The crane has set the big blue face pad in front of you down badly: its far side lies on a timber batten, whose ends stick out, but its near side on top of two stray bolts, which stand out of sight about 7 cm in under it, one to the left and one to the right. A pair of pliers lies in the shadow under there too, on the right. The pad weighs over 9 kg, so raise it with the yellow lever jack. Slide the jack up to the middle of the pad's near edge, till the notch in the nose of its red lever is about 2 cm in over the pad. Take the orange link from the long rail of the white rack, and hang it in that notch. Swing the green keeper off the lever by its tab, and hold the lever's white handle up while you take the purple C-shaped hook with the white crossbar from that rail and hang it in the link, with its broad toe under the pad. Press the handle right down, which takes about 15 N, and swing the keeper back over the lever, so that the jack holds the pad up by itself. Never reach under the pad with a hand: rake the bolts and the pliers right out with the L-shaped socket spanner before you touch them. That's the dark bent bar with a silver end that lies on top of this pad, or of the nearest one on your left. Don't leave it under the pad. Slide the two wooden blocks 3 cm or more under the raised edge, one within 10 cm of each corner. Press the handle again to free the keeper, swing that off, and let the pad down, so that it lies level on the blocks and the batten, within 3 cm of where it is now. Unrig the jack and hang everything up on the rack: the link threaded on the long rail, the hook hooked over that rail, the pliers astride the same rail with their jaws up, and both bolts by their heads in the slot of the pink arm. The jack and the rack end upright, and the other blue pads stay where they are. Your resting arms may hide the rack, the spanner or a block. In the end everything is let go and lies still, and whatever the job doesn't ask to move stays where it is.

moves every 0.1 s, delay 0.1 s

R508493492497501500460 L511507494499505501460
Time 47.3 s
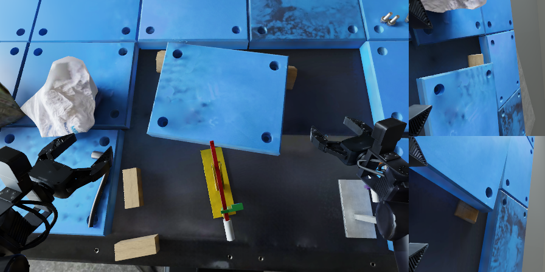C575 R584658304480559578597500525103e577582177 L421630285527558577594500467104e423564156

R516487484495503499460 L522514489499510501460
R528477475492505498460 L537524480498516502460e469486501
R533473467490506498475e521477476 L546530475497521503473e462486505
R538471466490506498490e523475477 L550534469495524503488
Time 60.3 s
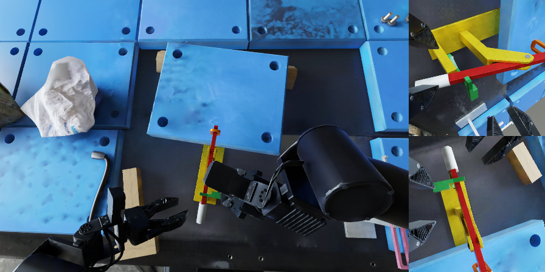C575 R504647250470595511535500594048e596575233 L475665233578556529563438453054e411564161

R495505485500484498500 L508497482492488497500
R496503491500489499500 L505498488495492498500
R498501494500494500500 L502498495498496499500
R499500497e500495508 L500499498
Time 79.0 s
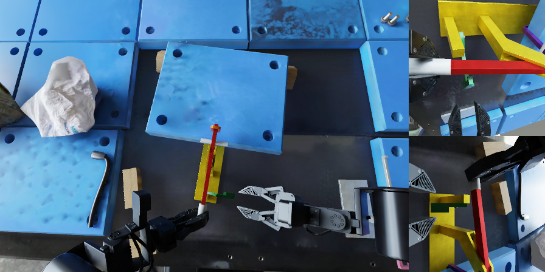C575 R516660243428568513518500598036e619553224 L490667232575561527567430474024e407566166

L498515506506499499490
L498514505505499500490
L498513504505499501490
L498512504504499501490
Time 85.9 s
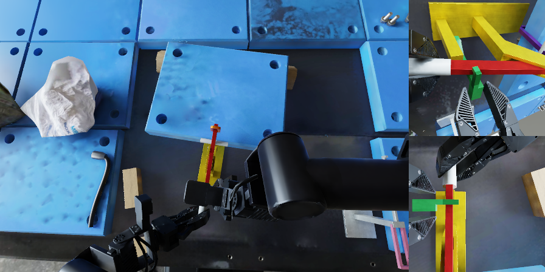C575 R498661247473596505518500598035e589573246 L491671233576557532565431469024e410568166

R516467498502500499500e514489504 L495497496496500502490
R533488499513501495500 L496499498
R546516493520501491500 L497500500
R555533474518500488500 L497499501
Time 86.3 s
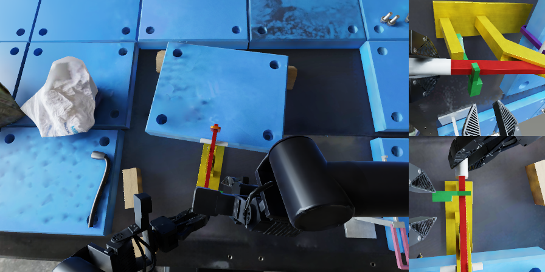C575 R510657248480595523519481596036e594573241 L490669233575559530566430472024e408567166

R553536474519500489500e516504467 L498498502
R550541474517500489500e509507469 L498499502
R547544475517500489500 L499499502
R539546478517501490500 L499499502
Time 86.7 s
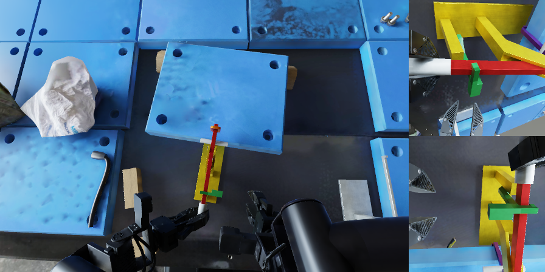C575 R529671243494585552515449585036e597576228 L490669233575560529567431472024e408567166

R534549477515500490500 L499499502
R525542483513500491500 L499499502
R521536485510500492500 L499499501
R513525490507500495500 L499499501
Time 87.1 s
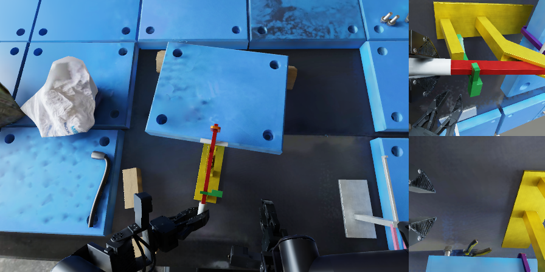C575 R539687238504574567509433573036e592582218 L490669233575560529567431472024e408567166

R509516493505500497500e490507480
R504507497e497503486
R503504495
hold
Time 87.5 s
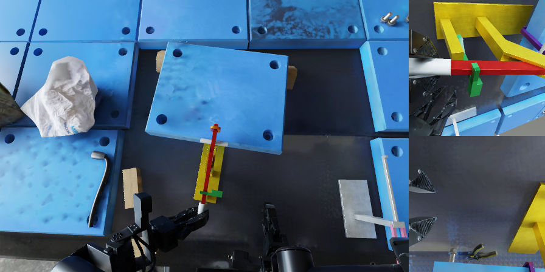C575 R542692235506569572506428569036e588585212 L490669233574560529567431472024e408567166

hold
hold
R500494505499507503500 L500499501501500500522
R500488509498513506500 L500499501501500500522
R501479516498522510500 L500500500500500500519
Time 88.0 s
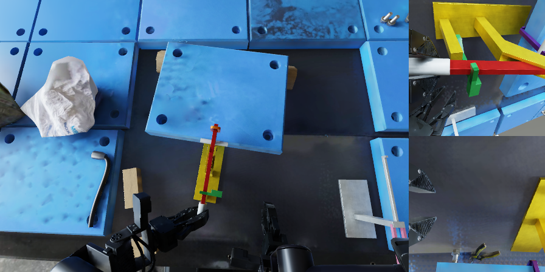C575 R542691236509571570513429569036e589585211 L490669233575559530567431472031e408567166

R503474519498528512500 L499502497499500501508
R501472522498529513500e513492480 L489494492
R501473521498529513500e510494476 L479487488
R503474517497530513500 L467488487502501504500
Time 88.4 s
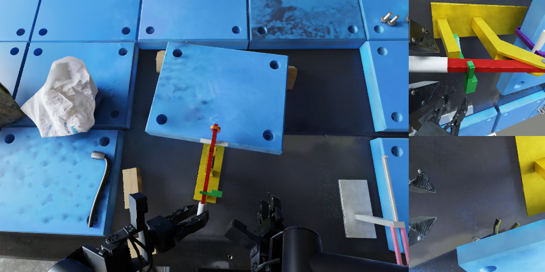C575 R542680245523577560555439557036e594582207 L486665233575559532566431472044e405563164

R503473519497530512500 L462490489504501506500
R504473523498529512500 L454501497510500512500
R503474524499529513500e496500479 L449511506515500517500
R506477524498529512500e492502477 L450520507516499519500
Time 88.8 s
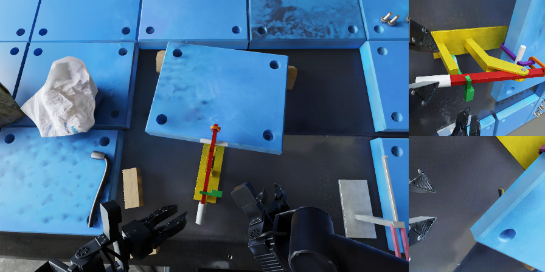C575 R543669253531584545584454529036e595581201 L468662235565563542576447461044e401556161

R507479521497530513500 L452524508517499520500e517503490
R510479526498530513500 L467534505517498520500e530518493
R511481528498530512500 L480542505517498519500
R514484531498530512500e483508494 L495540502513499514500
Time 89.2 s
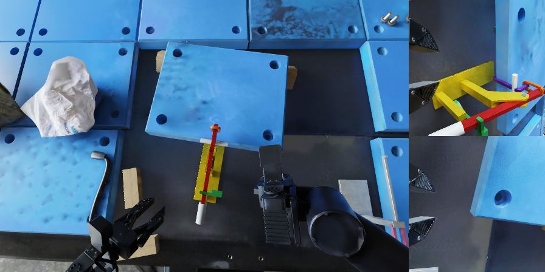C575 R546661262529592526596472490036e592582196 L453674239546564561587484452044e408559160

R515486532498529512500e481509496 L500535502510498510500
R521490533498530512500 L503525501506499507500
R523492536498530512500 L504519500503500505500
R527493539497530511500e529488538 L503510501502500502500
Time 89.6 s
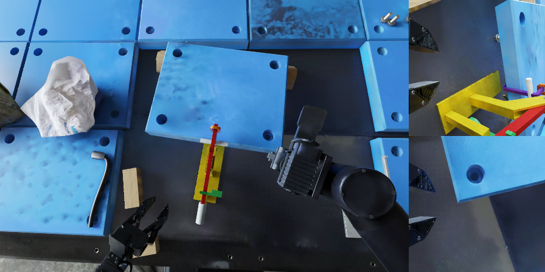C575 R551657274517598511586491449036e589584199 L452683240537561570588500453044e417569163

R531493542498527509500e514494529 L503506498
R523495536499524509500 L502503498
R520496530499521508500 L502503497e494500503
R512497520499514506500 L502503497e493500504
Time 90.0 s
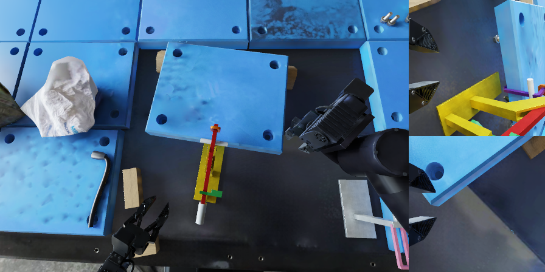C575 R560655287507600503566498425036e594581208 L452684241537561570589500454044e418570164

R509497514500509504500e510493512 L503503497
R503499507500505502500e511493509 L502503498
R505499503 L502503498
L502503498
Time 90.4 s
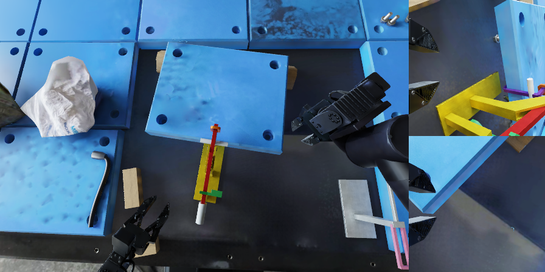C575 R563655291502600502557500418036e596580211 L452684241537561570588500453044e416570165

L502503497
L502503497
L501502498
L501502498
L501502498
L501502498
L501502498
L501502498
L501502498
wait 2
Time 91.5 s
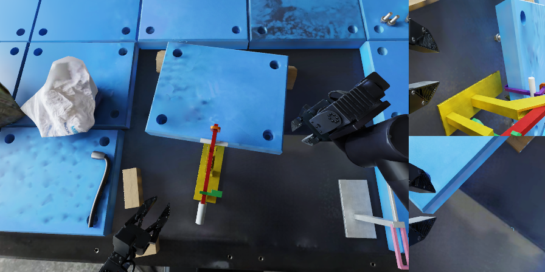C575 R563654291503600502557500418036e596580211 L453685240537561570588500453044e415568163

hold
L489493500496499502496
L479485500491497503500
L464470501487495505500
L457463499484495506500
L453461500483495506500
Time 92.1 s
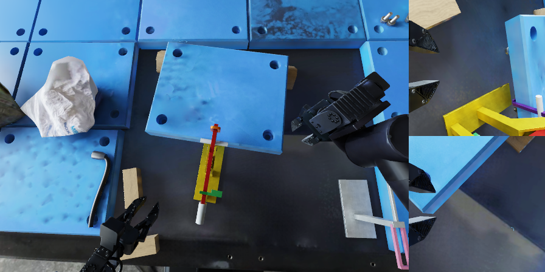C575 R563654291503600502557500418036e596580211 L439677241527576558592498460041e406557159

L451466499482495506500
L447476502481494507500
L444485504479494508500
L444498508480494508500
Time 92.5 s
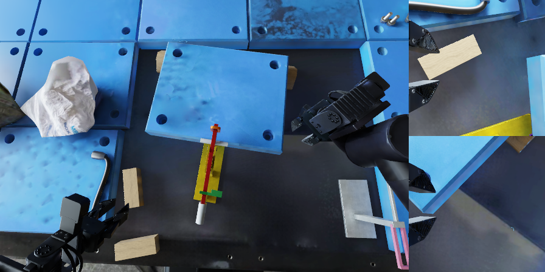C575 R563654291503600502557500418036e596580211 L420669238516592536595495470041e396547160

L443508514482494509500e487531532
L451512514485495507500e491533534
L460510517489495505500
L472508513493496504500
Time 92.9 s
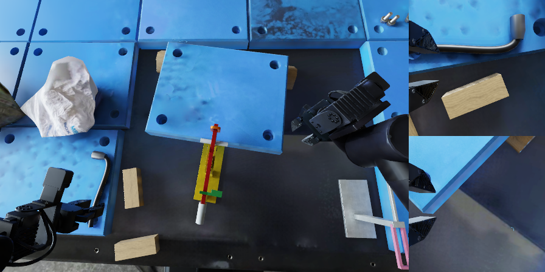C575 R563654291503600502557500418036e596580211 L397673238503600507598498480041e391556172

L482505511496498503500
L494503505
L498500504
hold
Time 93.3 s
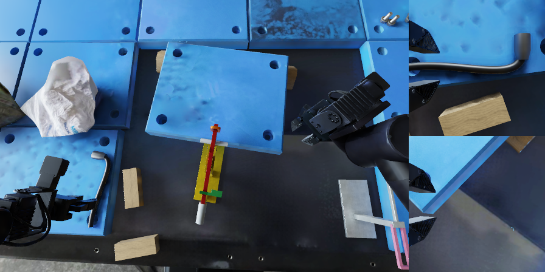C575 R563654291503600502557500418036e596580211 L393675241500600504598501481041e389560179

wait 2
L500514499
L498528498
L499531497
L499527499
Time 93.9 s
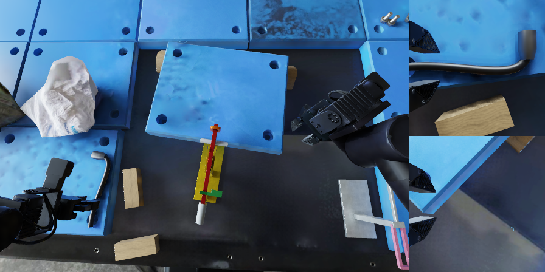C575 R563654291503600502557500418036e596580211 L392683240500600503598501481041e390562180

L500520501
L501515501
L502508502
L502503501
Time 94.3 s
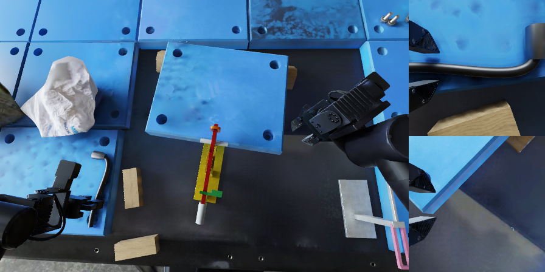C575 R563654291503600502557500418036e596580211 L392689240500600503598501481041e391565183

hold
hold
hold
L501500500500500499460
L500499500500500499460
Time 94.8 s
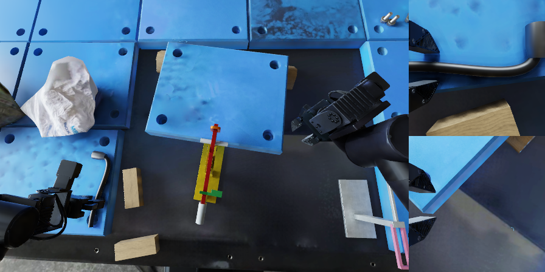C575 R563654291503600502557500418036e596580211 L392690240500600503598500481036e391566183

L500499500500500500470
L502500498500500500485
L502500498500500500485
L502500498499500499485
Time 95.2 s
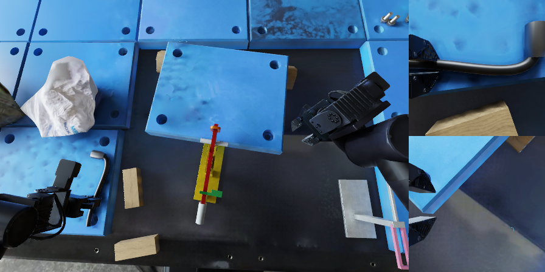C575 R563654291503600502557500418036e596580211 L391689241500600504598501481016e391565183

L504483499
L506466500500501500490
L522465511501506501490
L540473515500509501490
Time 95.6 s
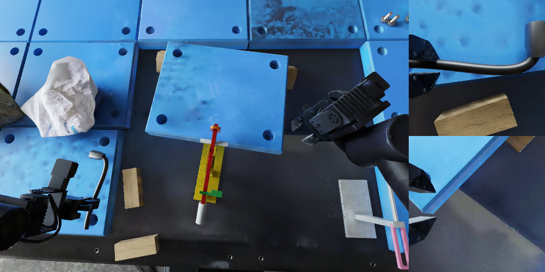C575 R563654291503600502557500418036e596580211 L395680240499600501598501479016e391564182

L556479520500511499490
L559481524501511499490
L561486523501510499490
L563491520501509499490
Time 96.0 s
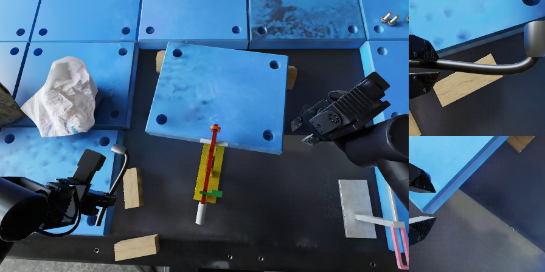C575 R563654291503600502557500418036e596580211 L414674244499600499594501466016e394570185

L565499513501506499490
L565505508502504498490
L559512500501503499490
L559514496
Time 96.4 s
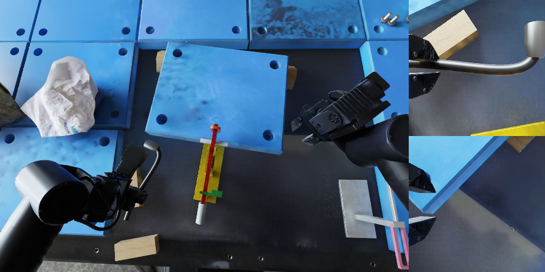C575 R563654291503600502557500418036e596580211 L438675247498600500591502458016e406581191

L557520495500502498490
L550526498e520512513
L531527500e507507516
L518526502
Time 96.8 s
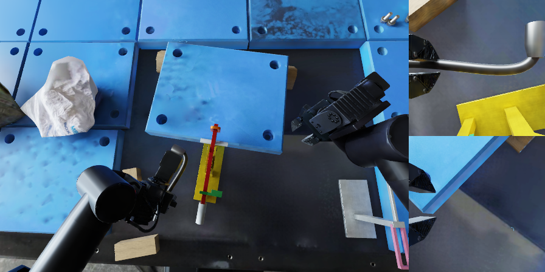C575 R563654291503600502557500418036e596580211 L460686244500600500590500456016e417587194

L507519503
L505512503
L504505503
L503500502
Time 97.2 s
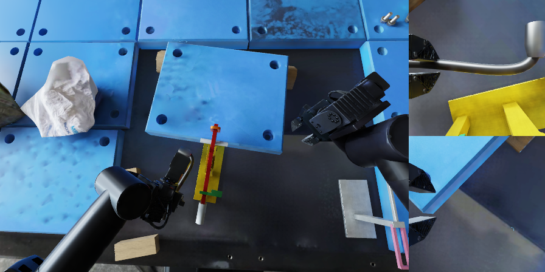C575 R563654291503600502557500418036e596580211 L462692244499600500590501456016e418588198

L502499502e496499503
L501499502e496499503
L498499502
L499499502
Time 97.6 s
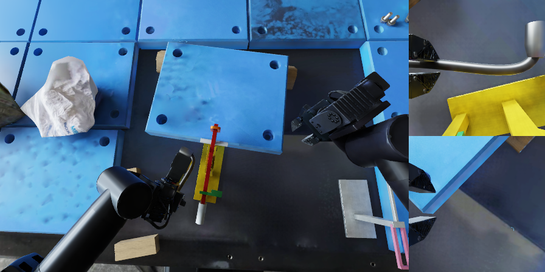C575 R563654291503600502557500418036e596580211 L463692244499600500590500456016e417588198

L500499502
L500499502
L500499502
L500499502
L500499502
L500499502
L500499502
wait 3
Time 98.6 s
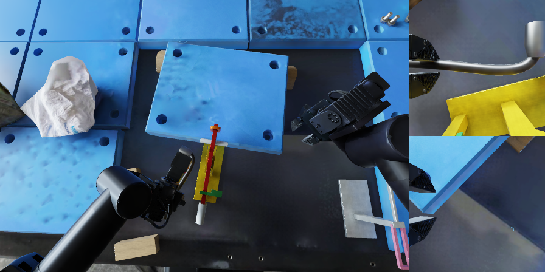C575 R563654291503600502557500418036e596580211 L463692245499600500590501456016e417588199

hold
L500508503499502500490
L500517507498504501490
L502514525499503501490
L507506543
L510502554
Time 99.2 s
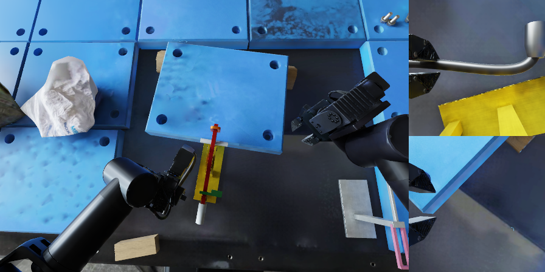C575 R563654291503600502557500418036e596580211 L463697253499600498588500453016e420590209

L510502553502500499490e510502545
L510502551e508499545
L508502552502501500490
L507501548503497500490
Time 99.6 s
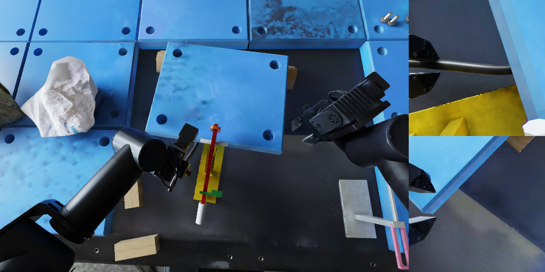C575 R563654291503600502557500418036e596580211 L467698273499600499588500453016e425591225

L508501543502493500490
L503504524501487500490
L501503511501483499490
L500506498499482499490e504503493
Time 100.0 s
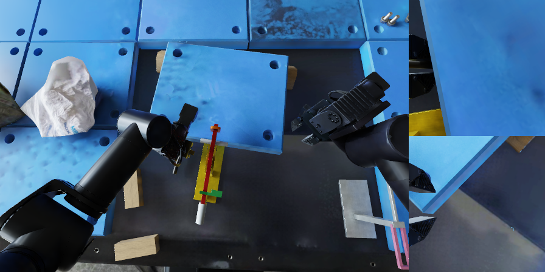C575 R563654291503600502557500418036e596580211 L468698285499600502594502465016e430590232

L499508494498482499490e504502493
L496506494499485500490
L498505491499486500490
L502503480498491499490
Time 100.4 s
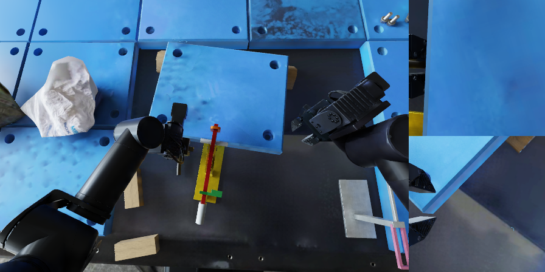C575 R563654291503600502557500418036e596580211 L467700284499600502599501489016e432592228

L503501474498495499490
L501501468499496500490
L501501465499496500490e486500473
L500501462498497499490e484499474
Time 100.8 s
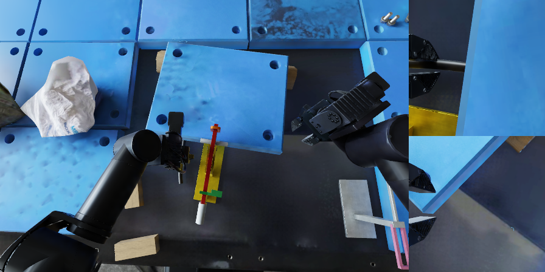C575 R563654291503600502557500418036e596580211 L468700274500600500600500499016e431593218

L494502463498498501490
L497501463498497500490
L500501463498497499490
L497501463498497500490
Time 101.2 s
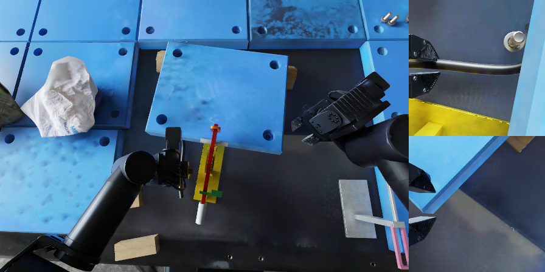C575 R563654291503600502557500418036e596580211 L467700261500600499600500502016e427592207

L496501462498497501490
L494501461e484492474
L493501459e480490474
L490502458
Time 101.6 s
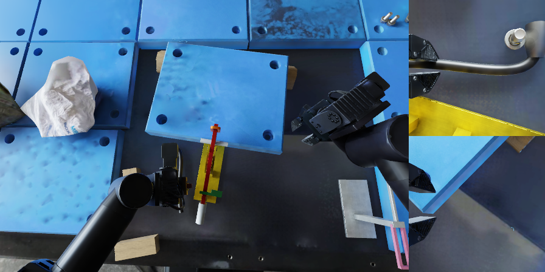C575 R563654291503600502557500418036e596580211 L464699248499600498600501506016e423589197

L491502457
L492501457
L491501458
L492501458
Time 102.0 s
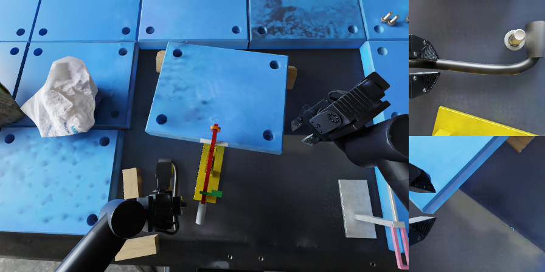C575 R563654291503600502557500418036e596580211 L461700235499600498600501506016e418585188

L492501457
L493500462
L494500466
L496500477
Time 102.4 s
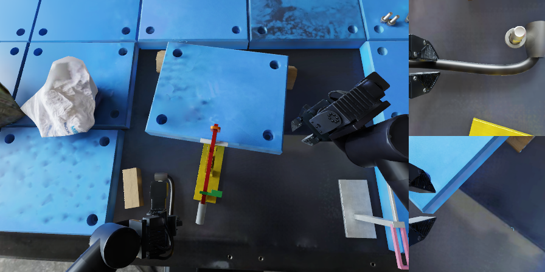C575 R563654291503600502557500418036e596580211 L458700221499600498600501505016e413580180

L498500483
L500500491
L500501494
L501501496
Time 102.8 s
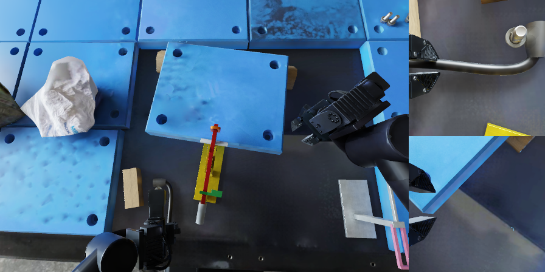C575 R563654291503600502557500418036e596580211 L457700217499600498600501505016e412578178

L500500496
L500500496
L500501497
L500501497
L500501497
L500501497
L500501497
L500501497
L500500497
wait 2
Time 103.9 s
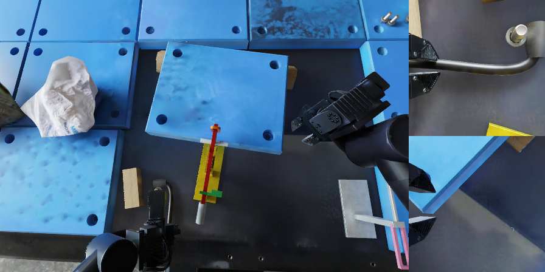C575 R563654291503600502557500418036e596580211 L457700216499600497600501505016e412578177

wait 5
L502487504
L503475507
L501464513501502499490
L497458516501504499490
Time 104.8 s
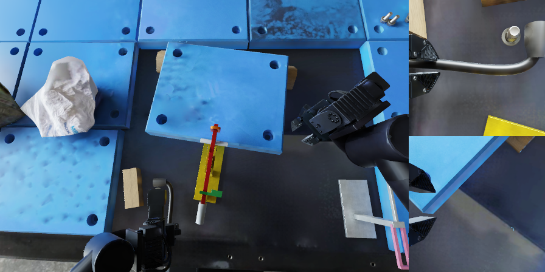C575 R563654291503600502557500418036e596580211 L458691218499600497600501503016e409577178

L491461533502512500490
L487466548502520500490
L485468562504521500490
L484467567505521499490e487513550
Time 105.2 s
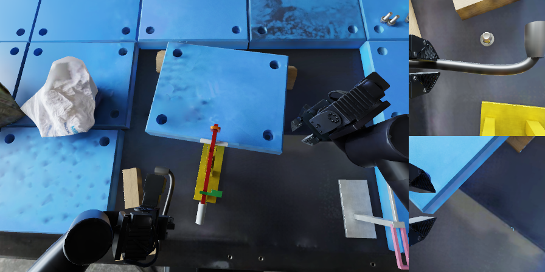C575 R563654291503600502557500418036e596580211 L455676231500600496598499479016e403577187

L491471567504521499490e492513558
L495474571504519500490
L506484572503516500490
L516491572503514500490e511507575
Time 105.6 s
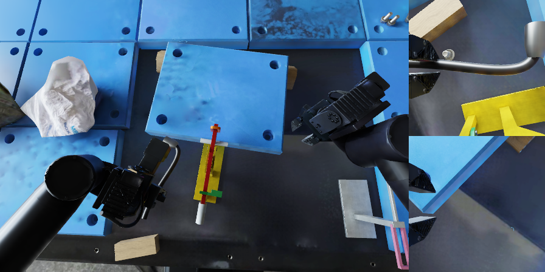C575 R563654291503600502557500418036e596580211 L453667252500600498589499454016e402581207

L526495569502512499490e515501576
L524496569503512500490
L525496569503511499490
L529495567502511498490
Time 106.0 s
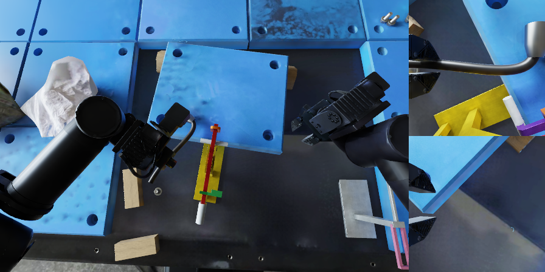C575 R563654291503600502557500418036e596580211 L461667276501600498579498439016e409582235

L526494568502512500490e523472571
L526493568502512500490e526464570
L525492570503512500490
L524492570503512501490
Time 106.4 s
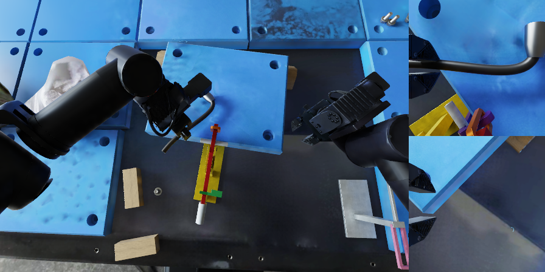C575 R563654291503600502557500418036e596580211 L473668298503600497568496427016e420573260

L530494557503510501490
L535496546503508501490
L539500522502505500490
L539501506
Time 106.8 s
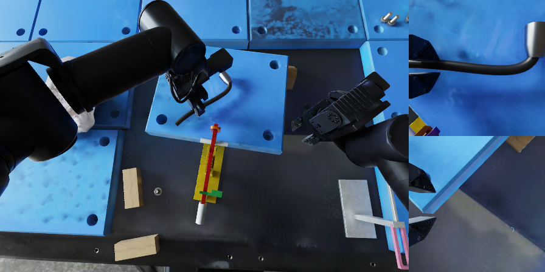C575 R563654291503600502557500418036e596580211 L487668318502600499557498418016e439562275

L533507498e535497501
L525511497e531497500
L510510501
L504509503
